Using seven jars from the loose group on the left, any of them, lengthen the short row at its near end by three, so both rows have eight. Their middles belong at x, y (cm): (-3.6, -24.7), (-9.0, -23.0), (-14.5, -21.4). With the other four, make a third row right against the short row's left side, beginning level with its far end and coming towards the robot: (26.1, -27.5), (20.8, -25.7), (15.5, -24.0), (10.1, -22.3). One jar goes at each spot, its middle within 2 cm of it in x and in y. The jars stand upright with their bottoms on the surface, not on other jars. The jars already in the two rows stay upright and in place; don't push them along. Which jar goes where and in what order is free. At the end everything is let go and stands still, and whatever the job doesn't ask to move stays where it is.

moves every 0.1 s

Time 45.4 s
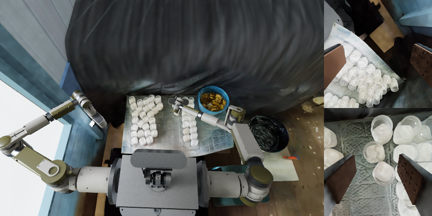C564 R534831417502591540600501492054 L398790352498600497424500565084

R492515521502496500500
R496514509
R497511501501499500500
R499506500
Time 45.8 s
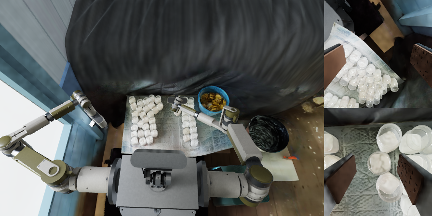C564 R532835422501590543600501495054 L398790352498600497424500565084

R500502499
hold
hold
R501509501500500500506
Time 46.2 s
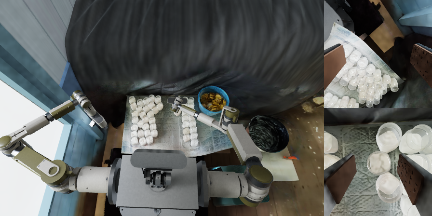C564 R532836422501590543600501495056 L398790352498600497424500565084

R502518503500500500506
R501528502
R500534501
R500528498
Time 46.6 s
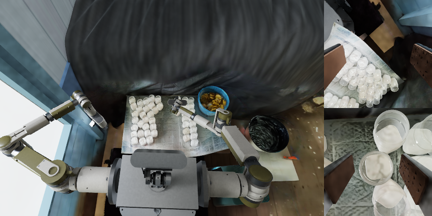C564 R533847423501590543600501496059 L398790352498600497424500565084

R499520497
R498514499
R499510499
R499505499
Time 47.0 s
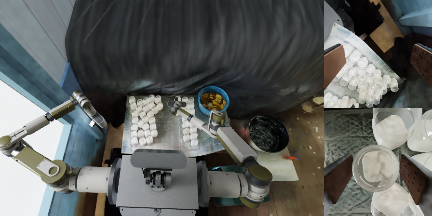C564 R533853423501590543600501496059 L398790352498600497424500565084

hold
hold
hold
R500500500500500500476
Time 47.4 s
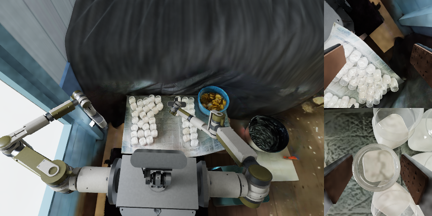C564 R533853423501590543600501496055 L398790352498600497424500565084

R500500500500500500476
R500500500500500500485
R500500500500500500485
R500500500500500500485
R501496500
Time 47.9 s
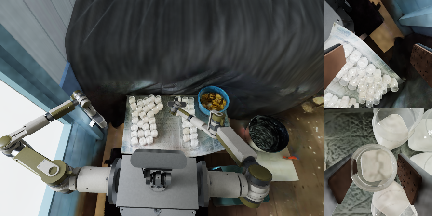C564 R533853422501590543600501496051 L398790352498600497424500565084

R503492500
R507494501
R509497502
R510500501
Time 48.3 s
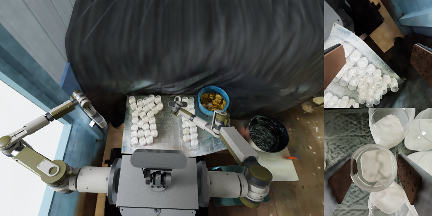C564 R535852422500591543600501496051 L398790352498600497424500565084

R511501501
R507504501
R503506501
R501504500
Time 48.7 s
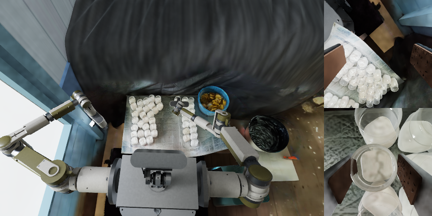C564 R538853423501590543600501496051 L398790352498600497424500565084

hold
hold
hold
R501500500500500500514
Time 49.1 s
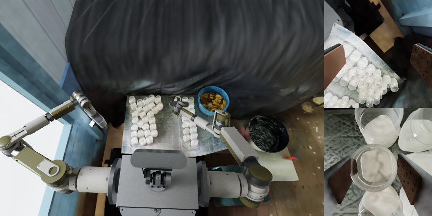C564 R538853423501590543600501495055 L398790352498600497424500565084

R501500500500500500505
hold
hold
hold
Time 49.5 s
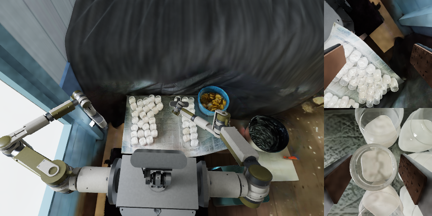C564 R538853423501590543600501495057 L398790352498600497424500565084

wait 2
R501496500
R502493501
R501487501
R501483501
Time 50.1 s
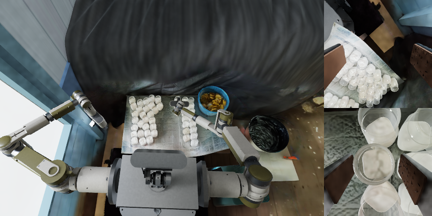C564 R538849422501591542600501496057 L398790352498600497424500565084

R496473498500497500500
R491463495500494500500
R478468486500490500500
R467475477500487500500
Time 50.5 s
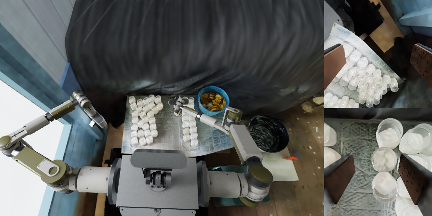C564 R531836418496591542600501508057 L398790352498600497424500565084

R458481470500483500500
R452484467501480501500
R451489465500479501500
R450492464500478500500
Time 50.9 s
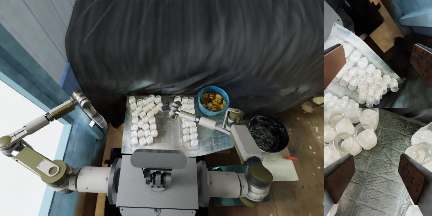C564 R510830405483590540593501537057 L398790352498600497424500565084

R449495464500479500500
R449499463500480500500
R453501466500483500500
R456501468499486501500
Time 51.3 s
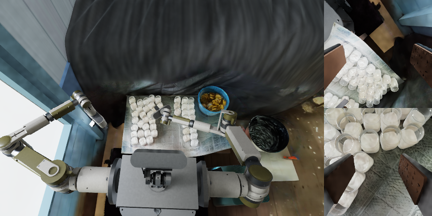C564 R489829390473590533579500562057 L398790352498600497424500565084

R470507478500491501500
R485515489500495500500
R494515494
R498510498
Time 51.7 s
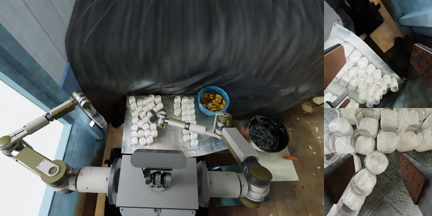C564 R483834386471591531574501567057 L398790352498600497424500565084

R500506500
hold
hold
hold
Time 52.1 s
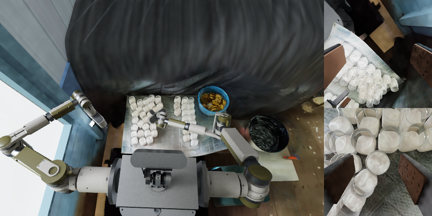C564 R483835386471591531574501567057 L398790352498600497424500565084

R499508501500499500509
R498517502500499500509
R498527501
R498534501
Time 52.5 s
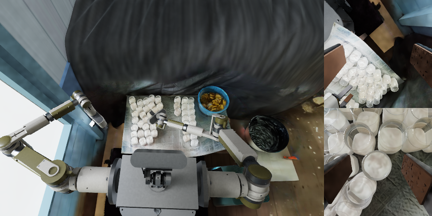C564 R482844387470590531573501568066 L398790352498600497424500565084

R499528499
R500521498
R500514499
R500509499
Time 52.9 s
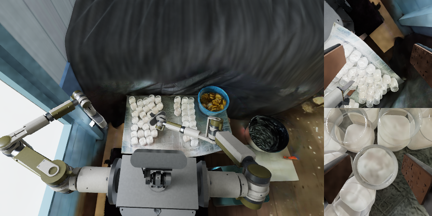C564 R482852387470590531573501568066 L398790352498600497424500565084

R499504499
hold
hold
hold
hold
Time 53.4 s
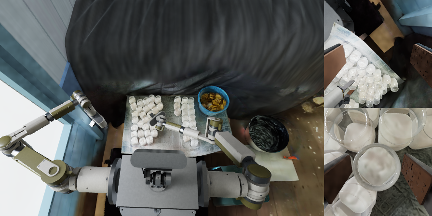C564 R482853386470591531573501568066 L398790352498600497424500565084

R500500501500500500470
R500500500500500500470
R500500500500500500488
R500500500500501500492
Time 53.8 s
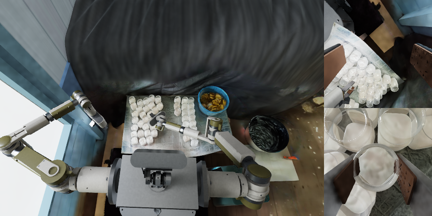C564 R482853387471591531573501568045 L398790352498600497424500565084

R500500500500501500492
R500500500500500500491
R503498501
R506496502
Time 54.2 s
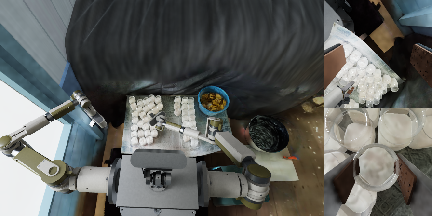C564 R482852386470590531573501568045 L398790352498600497424500565084

R507487503
R506478503
R516479505
R526483507
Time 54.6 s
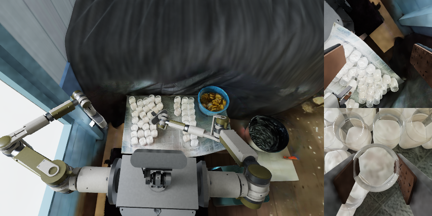C564 R485845387470590530573501568045 L398790352498600497424500565084

R542492508500502500490
R553498506500504500490
R557500505500504500490
R560501505500504500490
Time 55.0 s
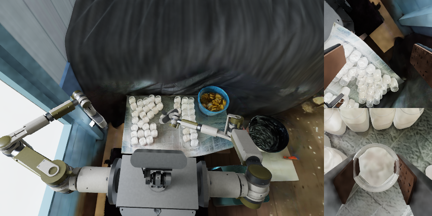C564 R509844388471591531576502565045 L398790352498600497424500565084

R559501505500504499490
R558502505500504499490
R543501503500503500490
R532500503
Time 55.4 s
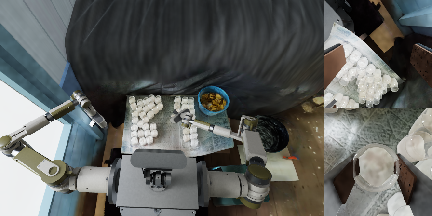C564 R529844390473591533579501561045 L398790352498600497424500565084

R516500502
R505500501
hold
hold
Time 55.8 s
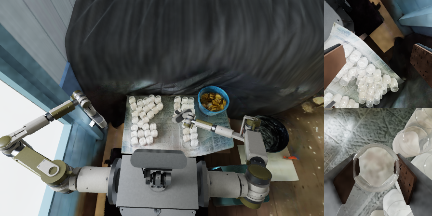C564 R532844390474591533579501561045 L398790352498600497424500565084

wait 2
R508505505500500500506
R516511510
R515516510
R512518508
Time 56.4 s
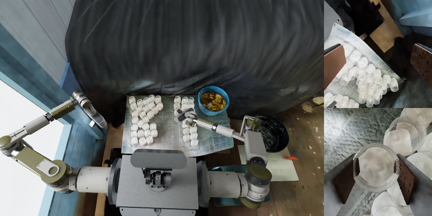C564 R537847393473591533579501561045 L398790352498600497424500565084

R506514504
R502511501
R501506500
hold
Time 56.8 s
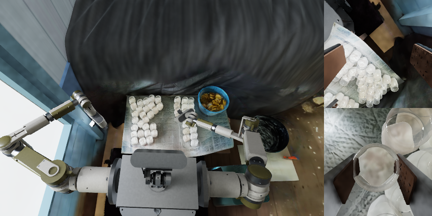C564 R538852394473591533579501561045 L398790352498600497424500565084

hold
hold
R500500500500500500514
R499500500500500500508
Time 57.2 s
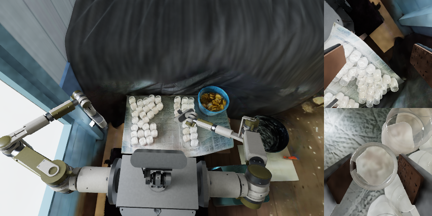C564 R538852394473591533579501561054 L398790352498600497424500565084

hold
hold
hold
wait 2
R502496500
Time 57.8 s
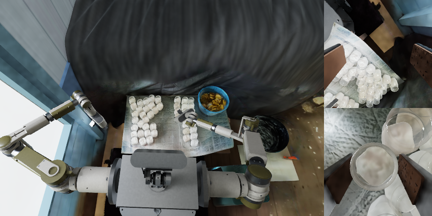C564 R538852394473591533579501561054 L398790352498600497424500565084

R503492501
R502485501
R501480501
R493470496500500499500
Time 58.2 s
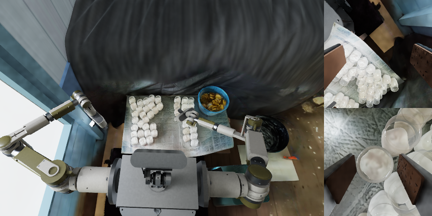C564 R538845393474591532579501561054 L398790352498600497424500565084

R485462490498499498500
R469467478497497498500
R459476469496496497500
R452484462495495496500
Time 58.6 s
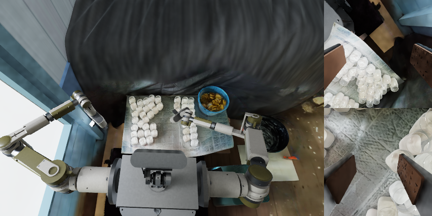C564 R525834383477594526576501565054 L398790352498600497424500565084

R447486460494494495500
R446491459494494495500
R444494458495494495500
R447497459495495496500
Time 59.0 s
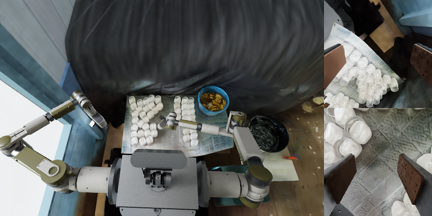C564 R503830367483597516570500571054 L398790352498600497424500565084

R449498460495495496500
R464507472497497497500
R477514483
R491515491499499500500
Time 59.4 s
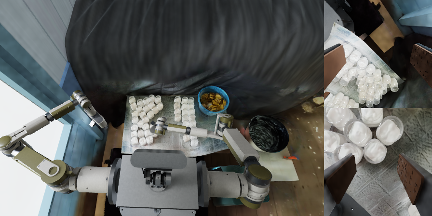C564 R490833357486598512568501573054 L398790352498600497424500565084

R497512496
R499506499
hold
hold
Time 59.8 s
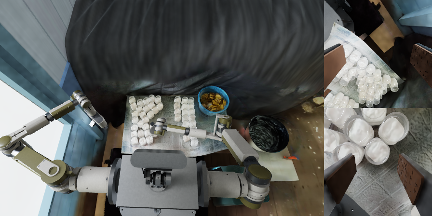C564 R490835356486598511568501574054 L398790352498600497424500565084

hold
R499509502500500499504
R497517503
R496526501
R497532501
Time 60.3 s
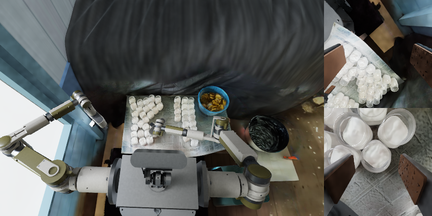C564 R489844358486598511568501574057 L398790352498600497424500565084

R498528499
R500520498
R500513499
R500509499
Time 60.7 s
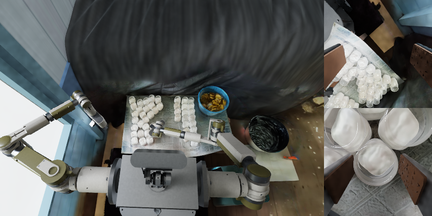C564 R488852358487598511568501574057 L398790352498600497424500565084

R500504500
hold
hold
hold
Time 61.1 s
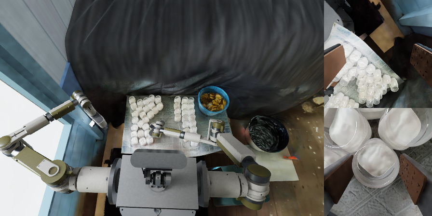C564 R488852357487598511568501574057 L398790352498600497424500565084

R500500500500500500478
R500500500500500500478
R500500500500500500491
R500500500500500500491
R500500500500500500491
R503498498
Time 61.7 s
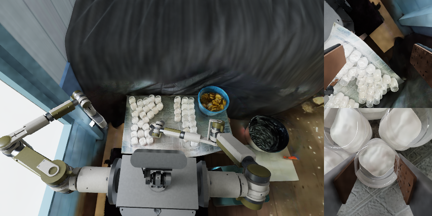C564 R488852357486598511567501574045 L398790352498600497424500565084

R506495497
R507485497
R507475498
R521480495500502501490
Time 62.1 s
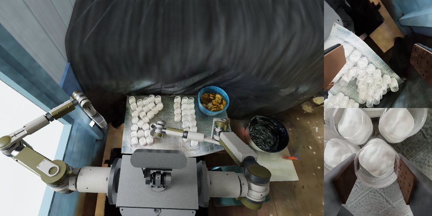C564 R490847356486598511567501574045 L398790352498600497424500565084

R535487491500504501490
R548496484500508499490
R554500479500511499490
R555502475500513500490
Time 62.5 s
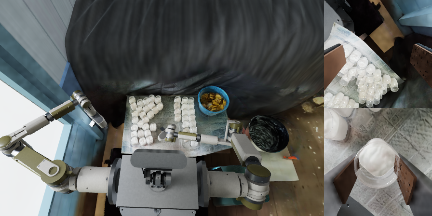C564 R508843349487598513575501566045 L398790352498600497424500565084

R555502474500514500490
R554502472500514500490
R555502472500514500490
R554501474499512500490
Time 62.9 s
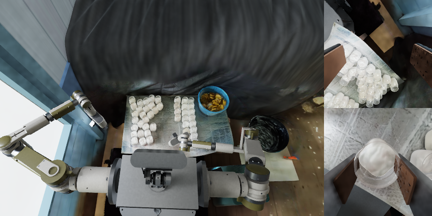C564 R532843336490598516588501547045 L398790352498600497424500565084

R552501477499511499490
R542501485500508499490
R531501491500504500490
R517501496
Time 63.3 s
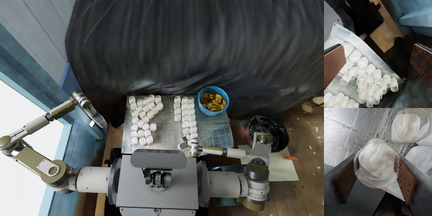C564 R548843330492598516592501539045 L398790352498600497424500565084

R504501499
R500500500
hold
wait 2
R508506504500501500506
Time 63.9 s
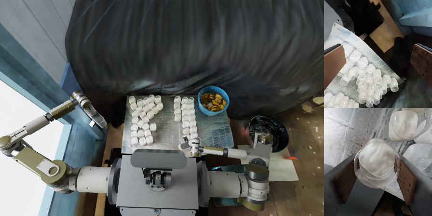C564 R549844330492598516592501539045 L398790352498600497424500565084

R516511509
R517515509
R514518507
R508515503
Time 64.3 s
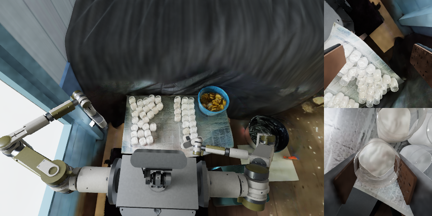C564 R554849332492598516593501538045 L398790352498600497424500565084

R504511501
R501505501
hold
hold
hold
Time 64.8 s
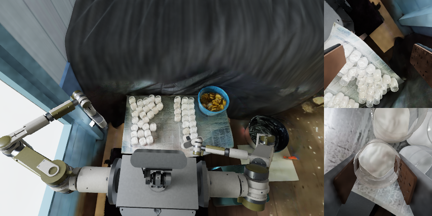C564 R555851333492598517593501538045 L398790352498600497424500565084

R500501499500499500514
R500500499500499500507
hold
hold
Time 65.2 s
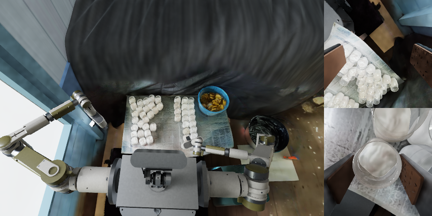C564 R555852333492598517592501538053 L398790352498600497424500565084

hold
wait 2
R501497501
R502493501
R502487501
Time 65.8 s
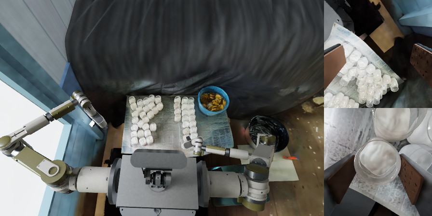C564 R555850332492598516592501538053 L398790352498600497424500565084

R501483501
R498472503
R494462505
R490459515
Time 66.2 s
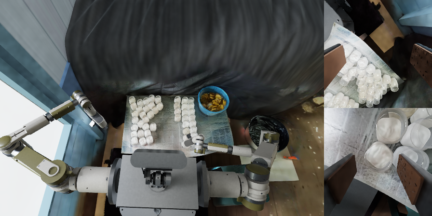C564 R554839333492598516592501539053 L398790352498600497424500565084

R488462522
R485461531
R482460538
R484468532
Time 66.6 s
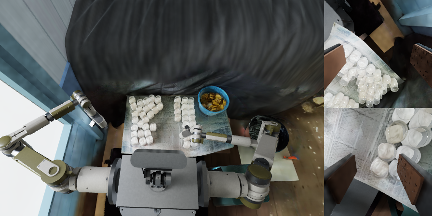C564 R549823344492598515592502539053 L398790352498600497424500565084

R488476523
R494488511
R498497503
hold
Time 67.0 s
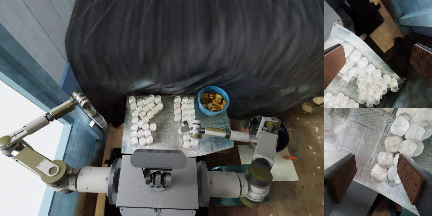C564 R546817351492598517592501539053 L398790352498600497424500565084

hold
hold
hold
hold
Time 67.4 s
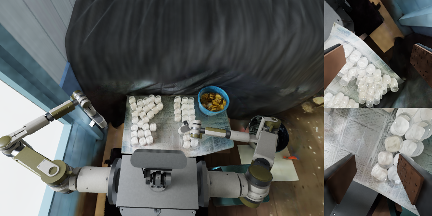C564 R546817351492598517592501539053 L398790352498600497424500565084

hold
hold
hold
hold
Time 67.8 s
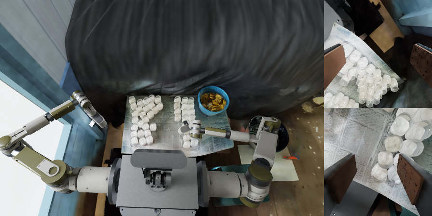C564 R546817351492598517592501539053 L398790352498600497424500565084

hold
hold
hold
